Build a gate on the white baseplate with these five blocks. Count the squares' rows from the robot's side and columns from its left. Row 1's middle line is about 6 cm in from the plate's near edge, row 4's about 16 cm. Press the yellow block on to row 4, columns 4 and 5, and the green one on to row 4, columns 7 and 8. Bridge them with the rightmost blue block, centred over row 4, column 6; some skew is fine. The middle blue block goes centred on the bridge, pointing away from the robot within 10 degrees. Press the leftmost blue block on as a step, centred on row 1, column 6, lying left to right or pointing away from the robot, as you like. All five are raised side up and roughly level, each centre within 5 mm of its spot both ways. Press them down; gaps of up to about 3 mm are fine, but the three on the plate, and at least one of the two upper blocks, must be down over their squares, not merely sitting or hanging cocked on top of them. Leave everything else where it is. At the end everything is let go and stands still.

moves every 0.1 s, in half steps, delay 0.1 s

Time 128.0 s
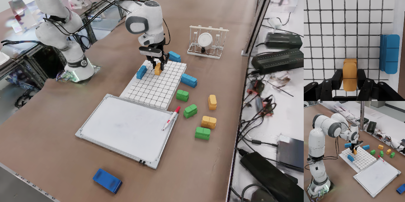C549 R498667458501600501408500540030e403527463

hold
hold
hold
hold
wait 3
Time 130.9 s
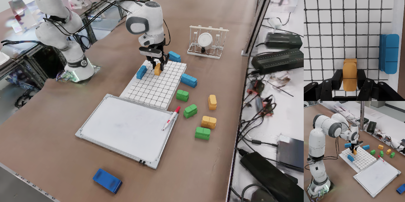C549 R498668458500600501408499540030e403527462

R501526498
R501528498
R501530498
R500528500
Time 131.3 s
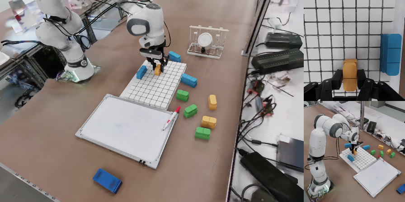C549 R498670458499600501409498540030e405528461

R500518500
R501508498
R501504498
hold
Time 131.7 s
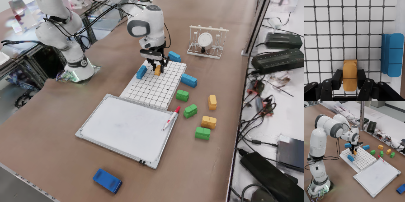C549 R498671458499600501409498540030e405529461

hold
hold
hold
hold
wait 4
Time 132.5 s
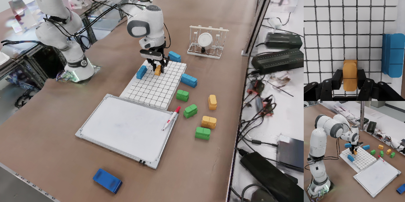C549 R498671458499600501408499540030e406529461

R500500500498500499517
R498498499498500499517
R498484499500500500517
R498470499500500500512
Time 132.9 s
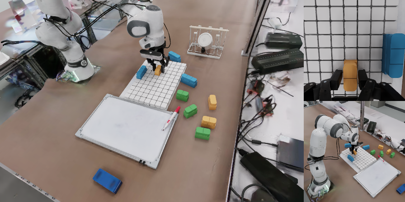C549 R498671458500600501408499540042e405528461

R498442499500500500505
R498416499
R502420487502486501500
R503432475501472503500
